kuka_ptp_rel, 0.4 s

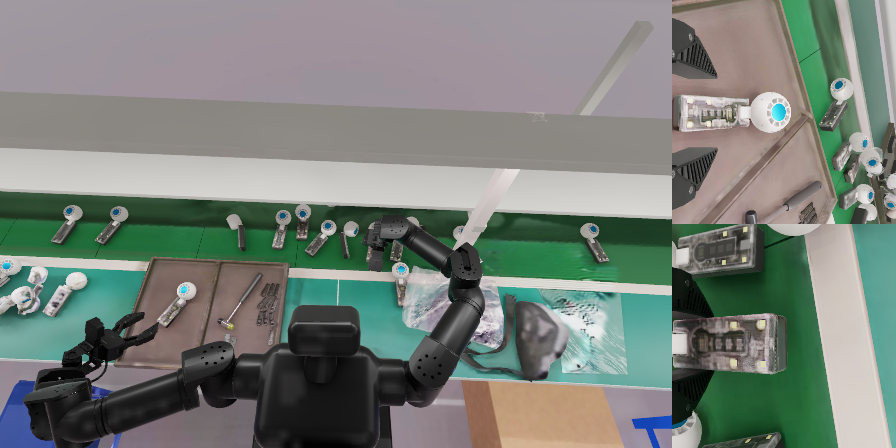R joints -84 -40 97 -78 38 -29 61, 590 -188 50, 39 -6 -92, 17 99 1, 43. L joints -70 116 -125 -81 76 -38 -51, 238 590 98, 72 -42 -56, -50 -86 0, 63. Camera -179 -20 1342, 55 -1 -83, 2 -100 2

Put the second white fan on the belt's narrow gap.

R: PTP_REL {A1 3.52, A2 3.26, A3 -1.18, A4 6.44, A5 3.58, A6 -0.29, A7 -3.13}
R: GRIP(26.9)
L: GRIP(64.4)
